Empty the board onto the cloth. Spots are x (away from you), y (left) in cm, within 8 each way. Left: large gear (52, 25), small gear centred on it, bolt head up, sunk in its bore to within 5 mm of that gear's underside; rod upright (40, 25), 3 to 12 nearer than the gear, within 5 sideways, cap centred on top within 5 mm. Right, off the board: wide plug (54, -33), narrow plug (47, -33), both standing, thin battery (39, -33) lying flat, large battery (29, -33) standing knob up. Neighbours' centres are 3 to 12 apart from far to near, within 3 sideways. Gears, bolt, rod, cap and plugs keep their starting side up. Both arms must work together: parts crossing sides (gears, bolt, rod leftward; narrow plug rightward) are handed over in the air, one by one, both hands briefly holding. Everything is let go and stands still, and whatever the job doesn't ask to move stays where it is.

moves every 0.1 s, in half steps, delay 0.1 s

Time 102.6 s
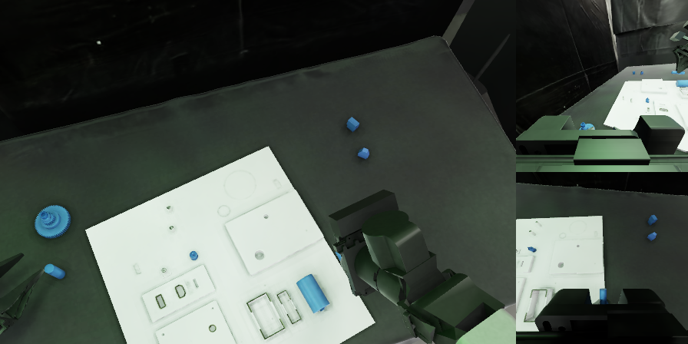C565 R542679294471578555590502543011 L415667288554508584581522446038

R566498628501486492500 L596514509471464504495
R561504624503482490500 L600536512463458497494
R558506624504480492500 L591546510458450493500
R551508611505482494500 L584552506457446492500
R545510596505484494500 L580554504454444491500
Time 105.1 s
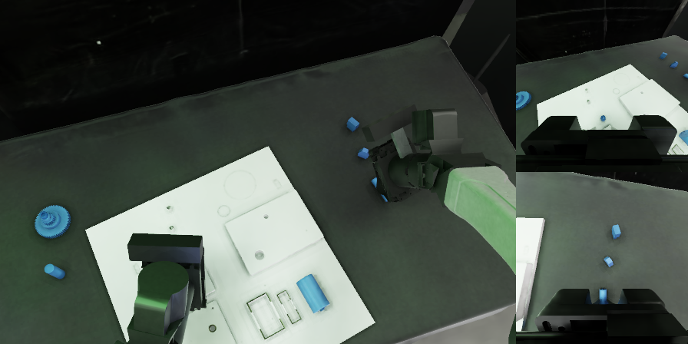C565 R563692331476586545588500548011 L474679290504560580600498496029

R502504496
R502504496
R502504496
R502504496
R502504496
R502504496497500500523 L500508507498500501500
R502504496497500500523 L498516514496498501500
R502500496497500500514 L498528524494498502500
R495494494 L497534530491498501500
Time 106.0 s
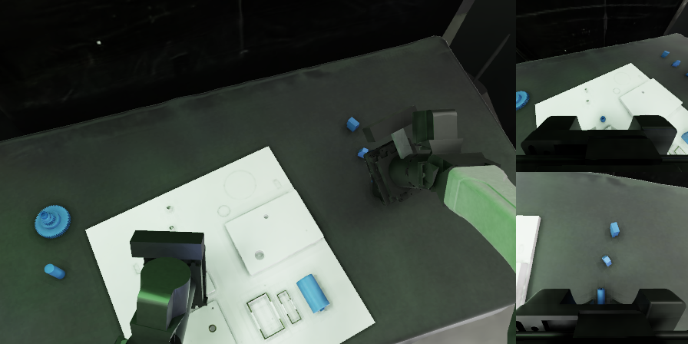C565 R564693331476586545588500548035 L474681292504561579600499496029

R496494495 L495532531491498501500
R499494496 L497526530494498502500
R499482496500502500500 L495518521
R499470496503502500500 L493516515496498501500
R500440497510502500500 L491514511
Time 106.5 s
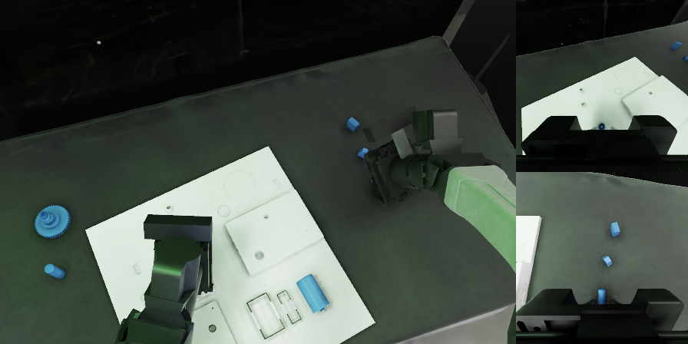C565 R564693331476586544588500548034 L475687296503566575600500496029

R500412497517500500500 L492508513
R490382497527500503500 L490504507
R483368493531500505500 L492502506
R459398461527500507515 L492498506
R440438427520498510515 L492498506
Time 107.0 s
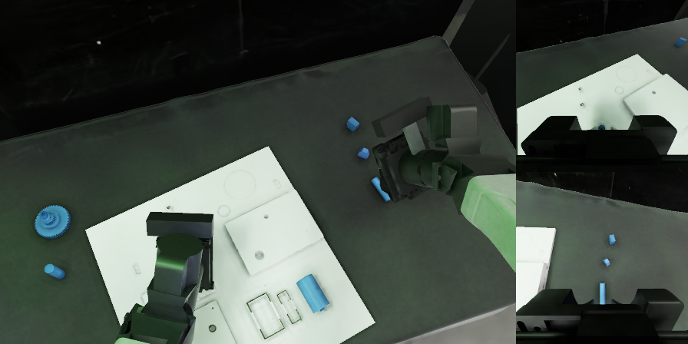C565 R563678329476582552588496548038 L475689297502568574600500496029

R427472402514500512507 L492498506502498499495
R425482404515502514500 L492498506502498499495
R428474414521504515500 L494498505502498499493
R427466420525506517500 L498498504502500499493
R423466418527508520500 L502498503502500499493
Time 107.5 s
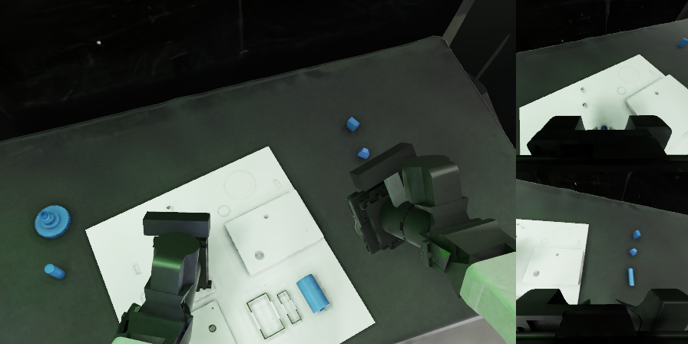C565 R551676308471579553586497552049 L474689297502568574600500498023

R419472413525510521500 L502498503502500499495
R421486412521512522500 L502498503502500499495
R426494415521514522500 L502496503502500499495
R443498438517518520500 L502498503500500500495
R457498455514518519500 L501498502500500500495
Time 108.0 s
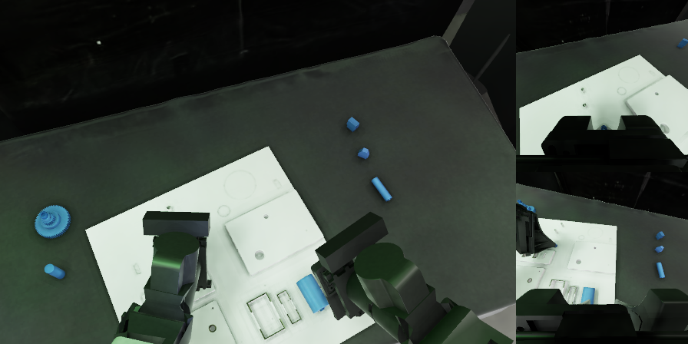C565 R534675286462571559583497556049 L474689298502567574600500498010

R471490481514520519500 L502500499500500500507
R479486491513518518500
R483482500512514516500
R486480508509510516500
R490482510508508514500
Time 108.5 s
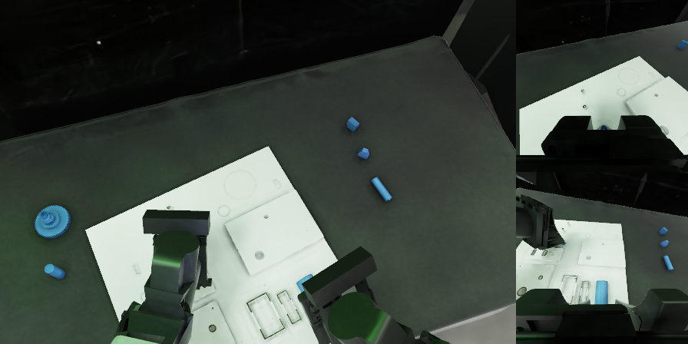C565 R529678277464567564586497551049 L474689298502567574600500498010

R490484510508506514500
R490484507507504513500
R489484505507502513500
R489484505505502511500
R491490504503500508500
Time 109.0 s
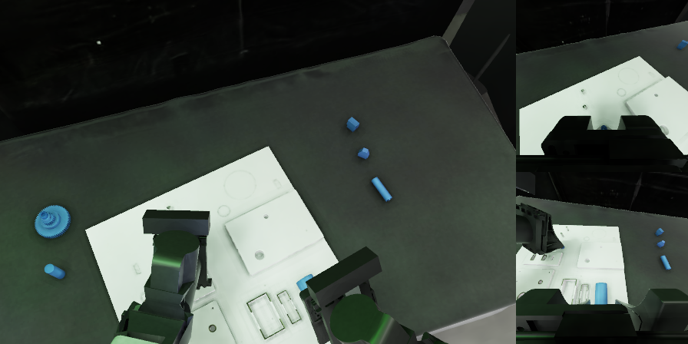C565 R529676278463565567587499549049 L474689298502567574600500498010

R494496502
hold
hold
R500504497
R500504497
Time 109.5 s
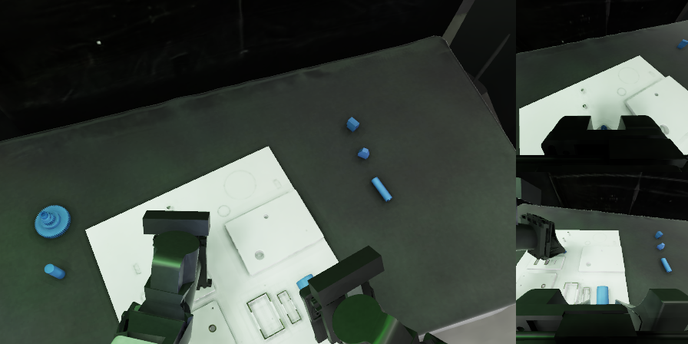C565 R528675279462562568588501548049 L474689298502567574600500498010

R500504497
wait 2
R500508500503500500500 L498486501504500499500
R498516501507500503500 L498474501507500500500
R498528504513500508500 L498444501515500497500
R497530510519502513500 L498416504522500496500
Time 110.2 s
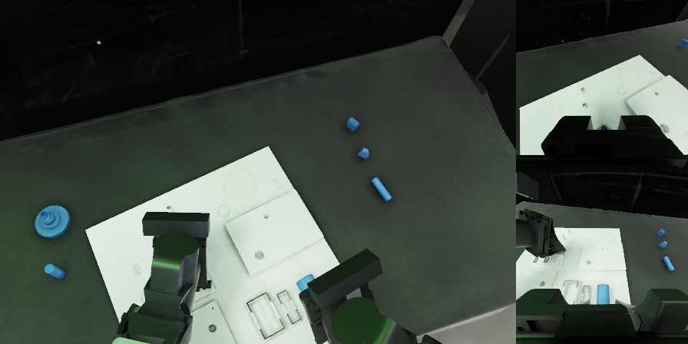C565 R528678278461563568587501549049 L474689297502567574600500498010

R492526516523504518500 L465402496523498498500
R486516522526504518500 L432404488520498500500
R482504523526504518500 L391430473511496505500
R483500525523502515500 L369454462500498507500
R485496521517502510500 L366476452493502510500
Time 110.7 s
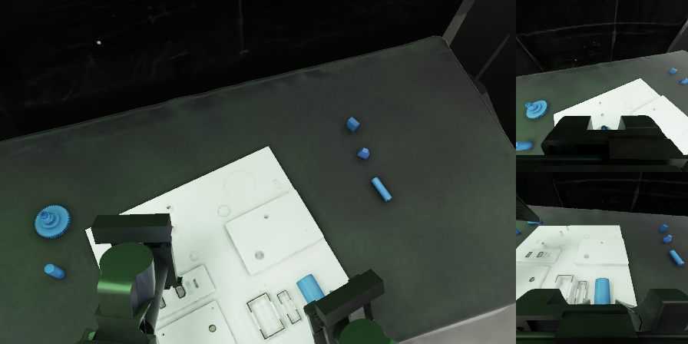C565 R529688277458555572587502549049 L464671297499554584600498503010

R490496517511502505500 L371486448490506510500
R491494514508502501500 L380492447489508508500
R495498511506502498500 L384494449489510508500
R500500507 L401494456490512507500
R502498506 L416488467493514507500
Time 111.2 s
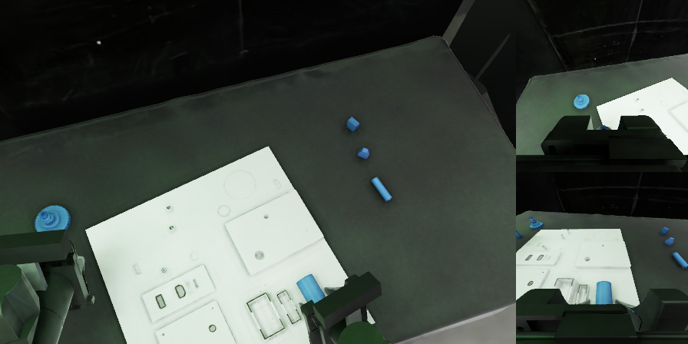C565 R527689279457551574587503549049 L430667288488556582599504512010

R502496506 L441490484495514504500
R502498506 L455500493496512501500
R504498505 L473520500490510497500
R502498503 L484532499488508494500
L491528501488506494500
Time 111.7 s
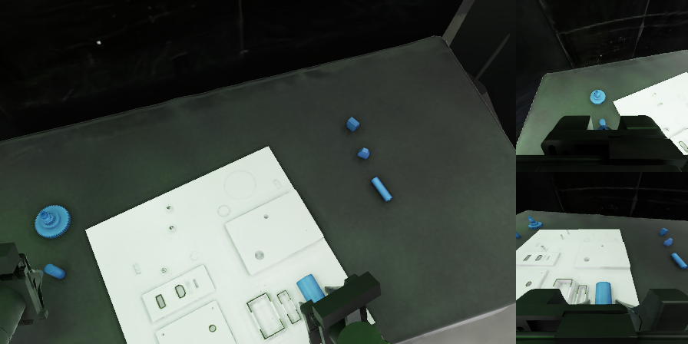C565 R527689279457550575587501549049 L417668284488559580599505511010

L491518501492504496500
L491508504495504496500
L492504506
L494500505
L496498505
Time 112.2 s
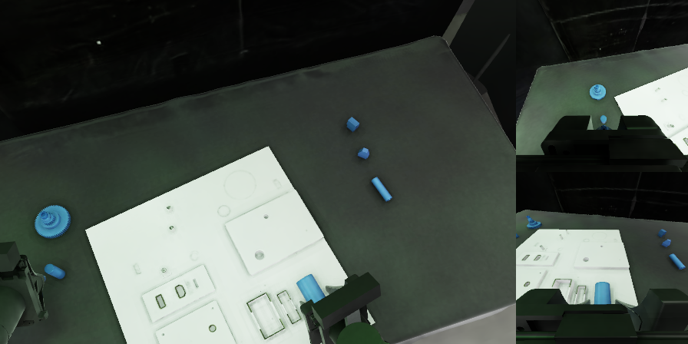C565 R527689280458550576588500548049 L416673283490563577599503510010

L496496505
L496494505
L496494505
L496496505
L498496504
hold
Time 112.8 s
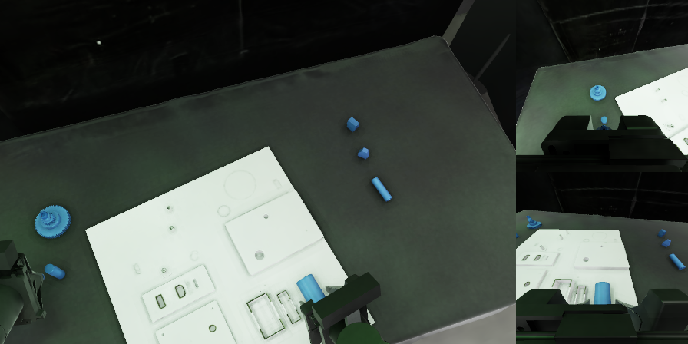C565 R527689280458550576588500548049 L415672284491562578600503509010

hold
hold
hold
hold
hold
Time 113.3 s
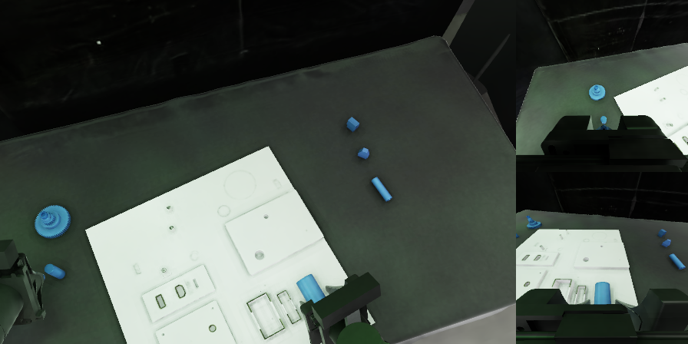C565 R527689280458550576588500548049 L416672284492563577600502508010

hold
R498498501500500500495 L499502508
R498498501500500500495 L500504517497500500500
R498498501500500500493 L500508524497502500500
R498498501500500500493 L500508527
R498498501500500500495 L502512523496502498500
R498498501500500500493 L505512524496504498500
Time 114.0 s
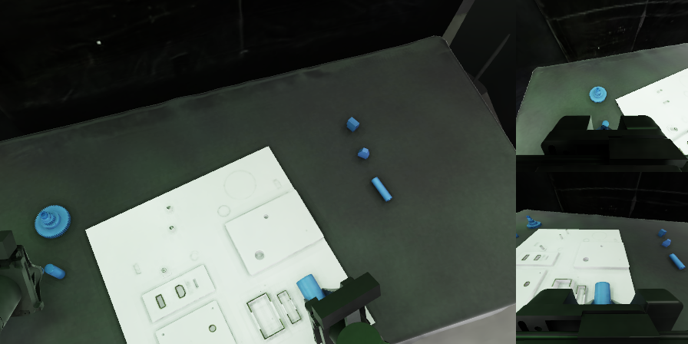C565 R527689280458550576588500548034 L414673287493564576600502508010

R498498501500500500493 L505510516
R498498501500500500493 L509510509497502500500
R498498501500500500495 L511510505
R498498501500500500495 L510510503
R500498500500500500507 L510512503497502500500
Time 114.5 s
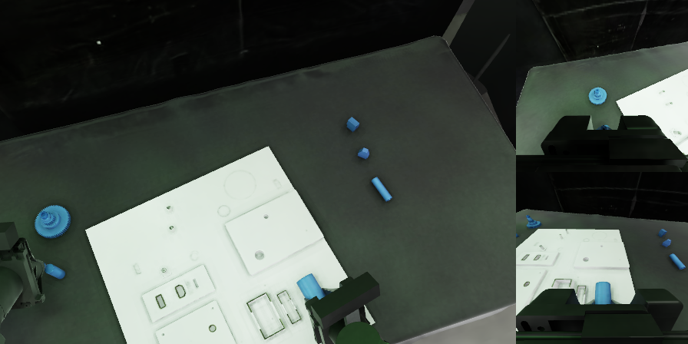C565 R527689280458550576588500548030 L414675289494565576600501507010

L508512501
R500488503502500506500 L508512501497502500500
R500476507504502509500 L507512503497502500500
R497454512510502517500 L507512503
R496438515514504522500 L507510503
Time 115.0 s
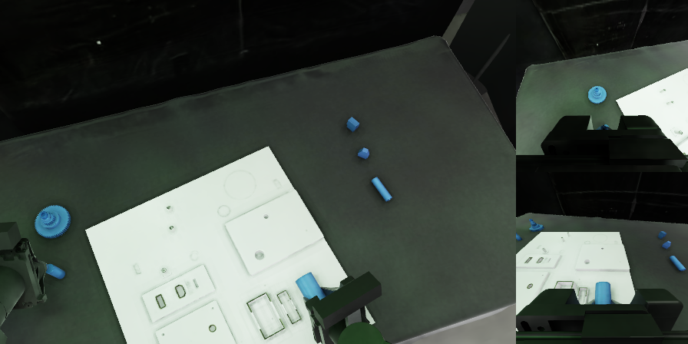C565 R526688280457549576587501549030 L414676289495566575600500507010

R504432522506500518500 L508504504
R513430528498494511500 L508502504
R530454530481484491500 L508502504
R539486519467470475500 L507502503
R547518508452460458500 L507502503
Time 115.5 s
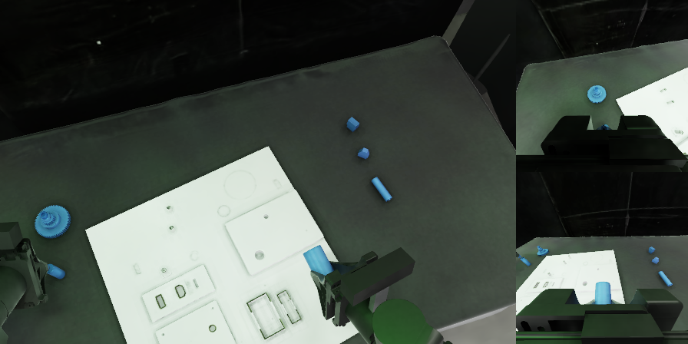C565 R529670289454540580588510546030 L414677289495567574600500507010

R551538495441452449500 L504502502
R552542487437448444500
R554536483438448446500
R560530481441450446500
R568528481443454445500
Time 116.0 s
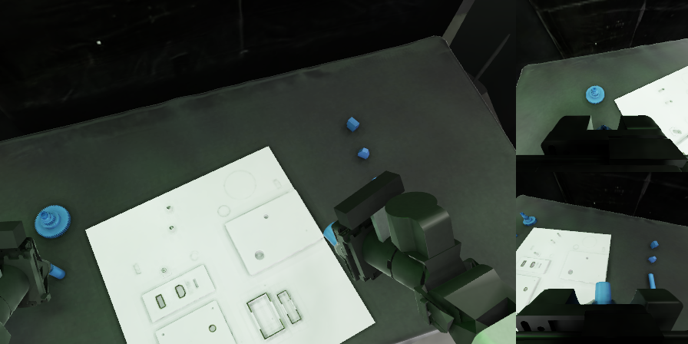C565 R538670297457570557581502559030 L415677289496567574600500506010

R571530483445456441500
R577530484447460440500
R581530486450462438500
R589526490452466434500
R591522496458468432500
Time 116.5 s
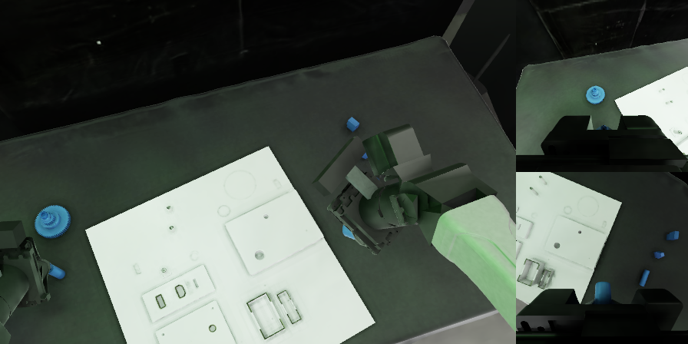C565 R547673302475594523564498577030 L415677290495567574600500506010

R592518500461468429500 L500504497
R591514503464470427500 L500504497
R593508509467472427500 L500504497
R583504509473474433500 L500504497
R576500509477476438500
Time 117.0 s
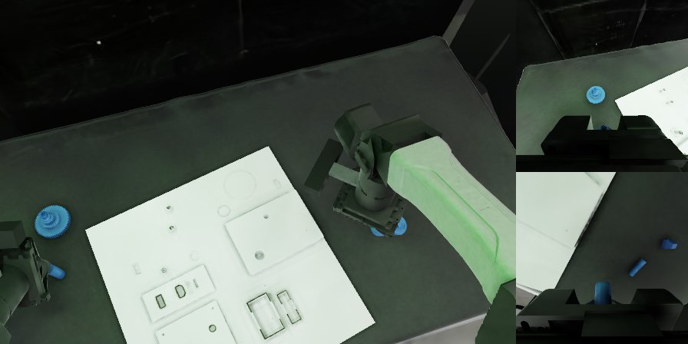C565 R560677306512599500548494587030 L415677290495567574600501506010

R561508505480480448500
R548516505479484458500
R533526501480488470500
R523532498482492479500
R515528497484494485500
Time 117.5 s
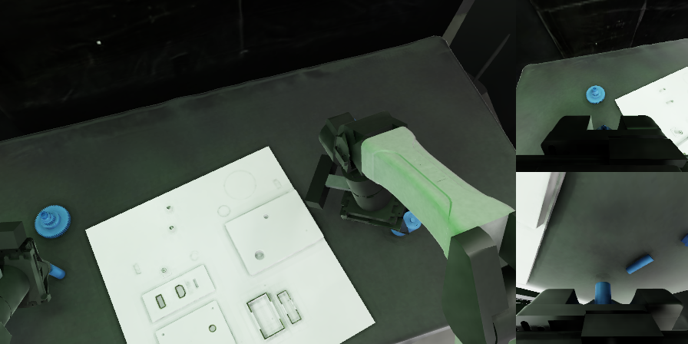C565 R570681309540591491537494593030 L415678289495567574600500506010

R509524496486496488500
R508516497489496491500
R506512495490498493500
R508506494493498493500
R507504493494498495500
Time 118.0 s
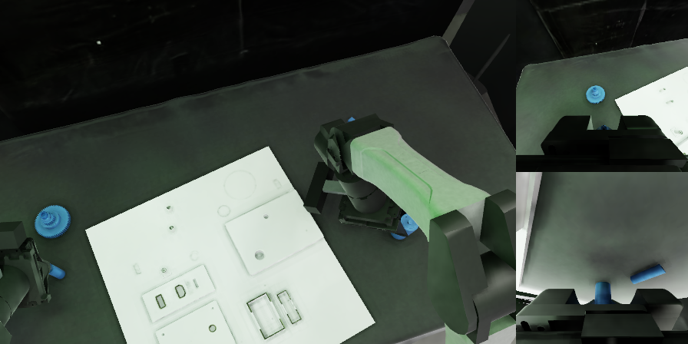C565 R571686309545588485535498594030 L415678289495567574600500506010

R507504493494498495500
R507504493494498495500
R507504493495498496500
R507504493494498495500
R505504494495498496500
R505504494495498496500
R502504496
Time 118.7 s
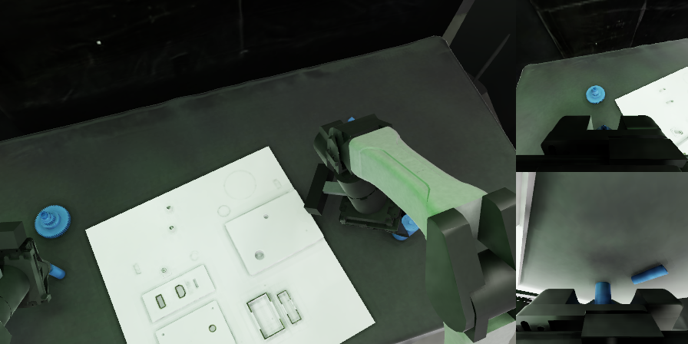C565 R571686309546587484534499594030 L415678289495567574600500506010

R502504496
R500504497
R500504497
R500504497
R500504497
R499504498
hold
R497504500
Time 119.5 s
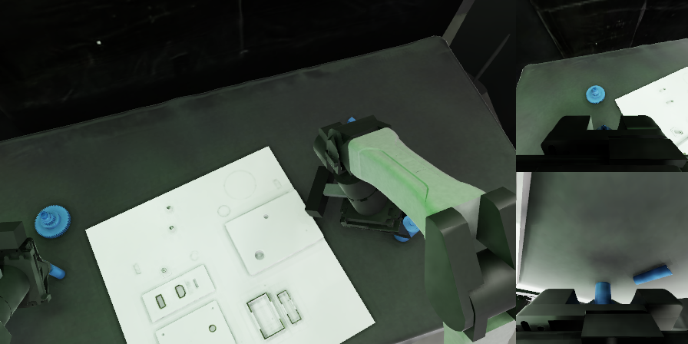C565 R572686308548586483534500594030 L415678289495567574600500506010

R497504500
hold
R497504500501502502526 L500500500499500498524
R497504500501502502526 L500500500499500498524
R498502501501502502517 L502498499499500498515
R498496504 L503496500
R500494503 L503496500
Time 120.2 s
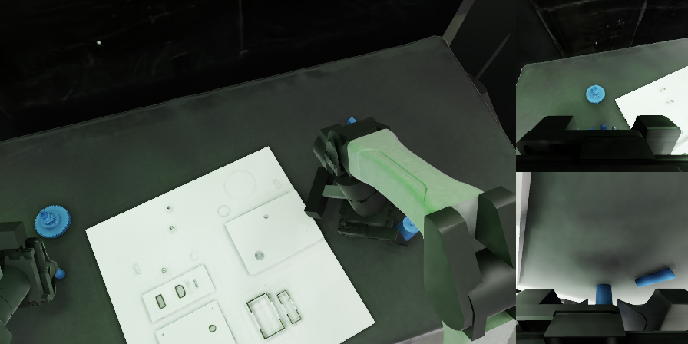C565 R571687308547587483534500594057 L415678289495567574600500506033

R500494503 L500496500
R500494503
R498484504506500501500 L501486502501500502500
R498472504510500503500 L501474502505500504500
R495444506520498508500 L498450504512500506500
R491414509531498512500 L496428505517498510500
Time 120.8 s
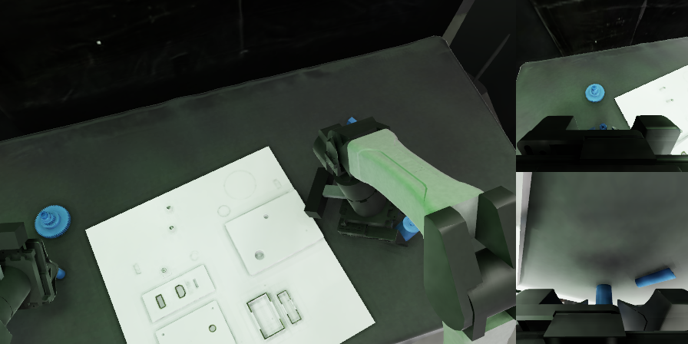C565 R571687308547587483534500594057 L415678289496568573600500506033

R489390508542498517500 L496412505518498511500
R489384505543498518500 L496410505517500510500
R494410502533510525500 L497420502512500506500
R499438498521522532500 L498428501508500504500
R500460500515532541500 L501448484503498500500
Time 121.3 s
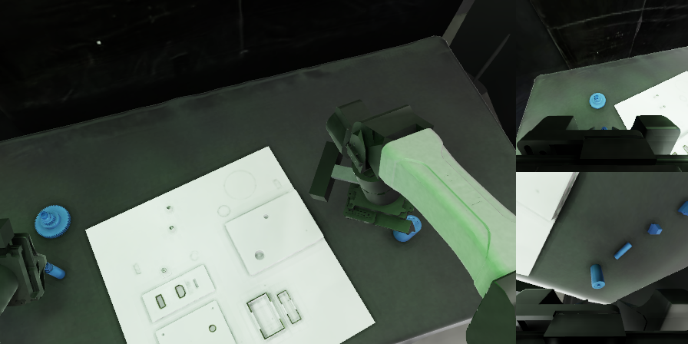C565 R569670310538592504534482592057 L415668290493562578600503506033

R503468500514540547500 L500462470
R499466498518544551500 L502478459497498500500
R490462500522544554500 L501488454496500498500
R487460502526546553500 L505500452
R486462508530548552500 L508510450493502497500
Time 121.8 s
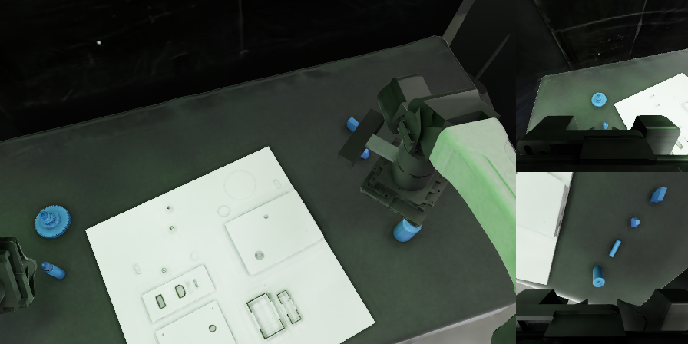C565 R571666310514599504560489579057 L414662286492562578600503507033

R485464511532546548500 L510514449492502496500
R487470509532544544500 L509512451493502497500
R487478507526536536500 L508510450495502496500
R490482507524530530500 L508510450495502496500
R490484507520522520500 L507508455
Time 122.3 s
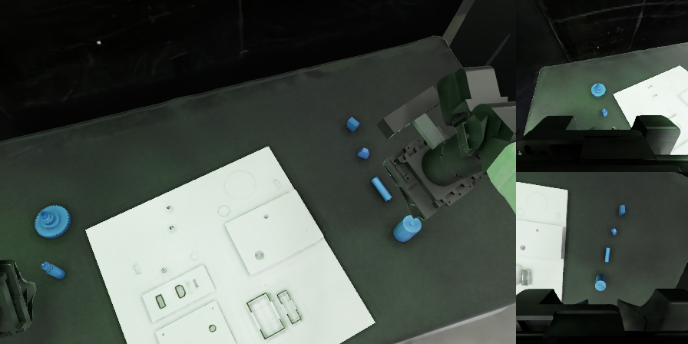C565 R570661311489597521583497555057 L415664278494566575600501507033

R495484506516518515500 L507506463496502498500
R496486505513510511500 L508504474
R500488503509508506500 L507500483
R502490499507504503500 L506500488
R503488498506504501500 L505498489
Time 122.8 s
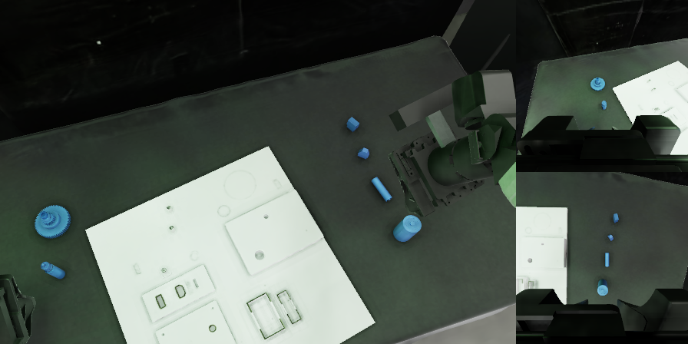C565 R569660312484595527588501548057 L415665273495568573600500507033

R503490498506502501500 L505498489
R503490498 L505498489
R503494498 L503498493
L500498497
hold
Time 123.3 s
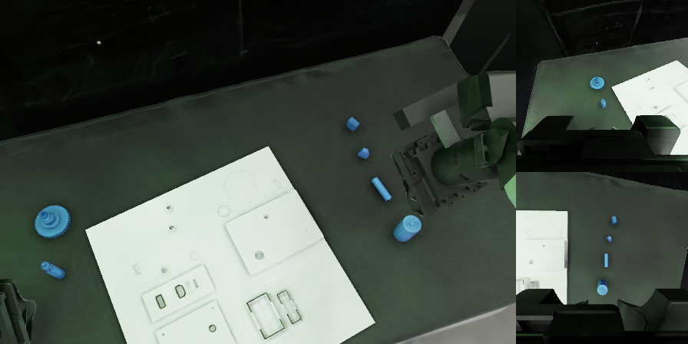C565 R569659312484594530588500547057 L416665272495568573600500506033

hold
hold
hold
hold
hold
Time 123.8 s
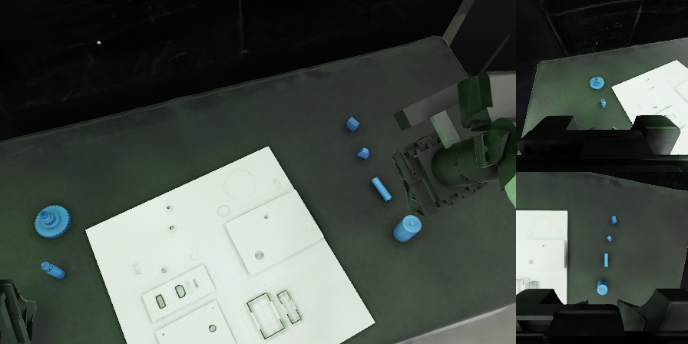C565 R569659312484594530588500547057 L416665272496568573600500506033

hold
hold
hold
hold
hold
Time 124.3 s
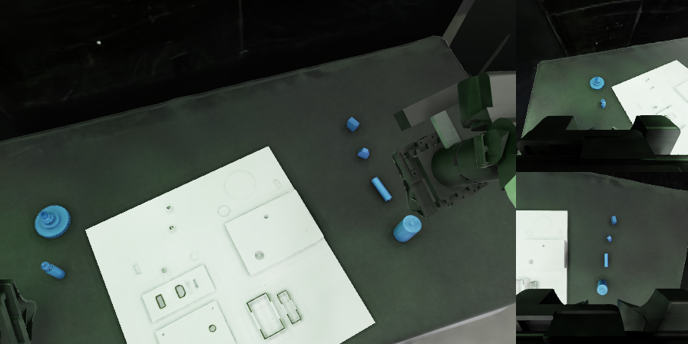C565 R569659312484594530588500547057 L416665272496568573600500506033

hold
hold
hold
hold
hold
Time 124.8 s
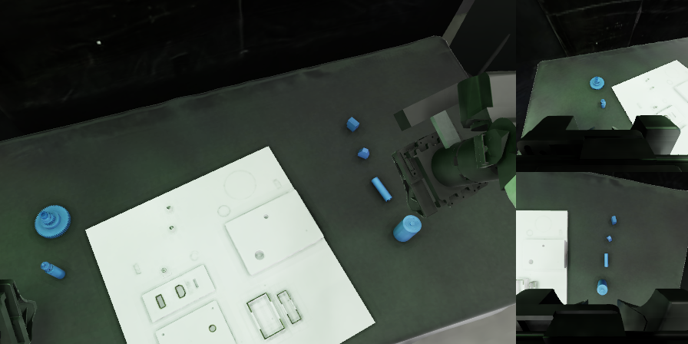C565 R569659312484594530588500547057 L416665272496568573600500506033

done
